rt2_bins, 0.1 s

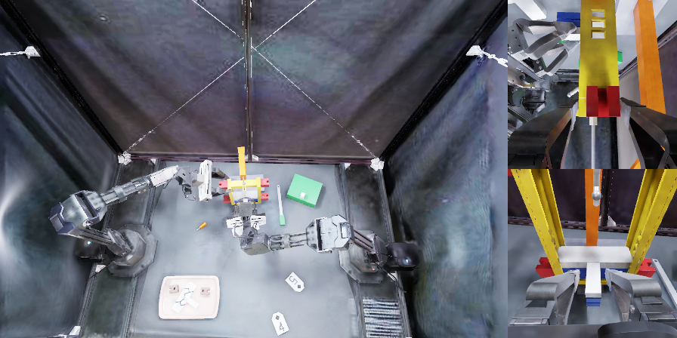R 184 12 83, 91 9 -41, 11 -99 2, 33. L 217 76 198, 7 -77 -64, 100 9 1, 42. Camera -241 -32 1236, 45 1 -89, 2 -100 0

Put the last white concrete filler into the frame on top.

0 120 127 132 128 128 128 109 128 128 128 128 128 128 253
